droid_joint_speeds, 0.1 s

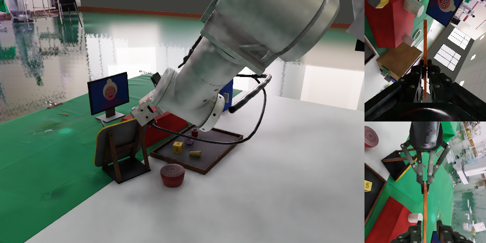R joints 53 53 -169 105 2 -15 66, 446 -20 237, 60 59 -54, 54 20 82, 26. L joints -32 -44 150 -64 -9 -37 118, 460 82 195, 66 -70 -27, 54 20 82, 5. Camera -96 820 501, 50 -76 -40, -84 -55 0

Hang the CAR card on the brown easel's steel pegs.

[-0.41, -0.18, 0.60, 0.71, 0.07, -1.22, -0.23, 0.78, 0.31, -0.35, -0.31, -0.97, -0.27, 0.93, 0.22, 1.00]
